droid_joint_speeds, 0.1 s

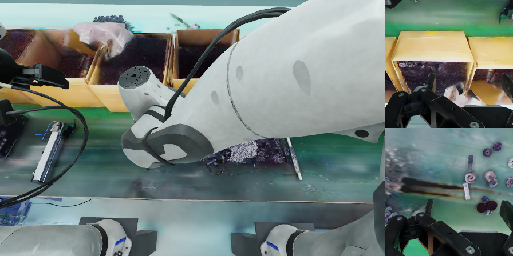R joints 44 17 9 -126 -5 144 50, 335 143 92, 1 1 -100, -13 99 1, 88. L joints 3 -63 8 -161 4 126 7, 347 362 380, 46 0 -89, -2 100 -1, 88. Camera 67 13 713, 46 1 -89, 3 -100 0

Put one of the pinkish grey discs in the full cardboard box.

[0.06, 0.09, 0.01, 0.02, -0.03, 0.06, 0.09, 0.00, 0.00, 0.00, 0.00, 0.00, 0.00, 0.00, 0.00, 0.00]
